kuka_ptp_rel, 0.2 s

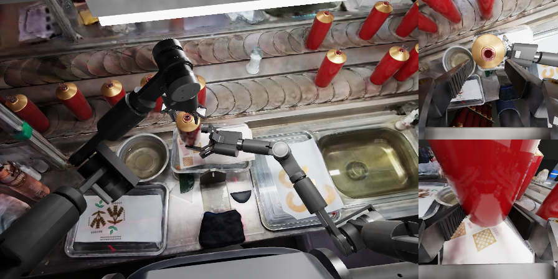R joints -80 83 70 -81 78 50 -80, 531 34 260, 38 87 -30, 92 -38 6, 66. L joints -147 -112 142 -85 -34 125 -58, 495 38 462, 15 -3 -99, -25 -97 -1, 60. Camera 70 15 1171, 44 -5 -90, -11 -99 0

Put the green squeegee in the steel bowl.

R: PTP_REL {A1 -0.01, A2 -0.10, A3 0.15, A4 -0.11, A5 0.07, A6 -0.05, A7 0.07}
R: GRIP(24.9)
L: PTP_REL {A1 3.93, A2 3.01, A3 3.81, A4 -7.52, A5 -2.83, A6 1.19, A7 -5.88}
L: GRIP(62.4)
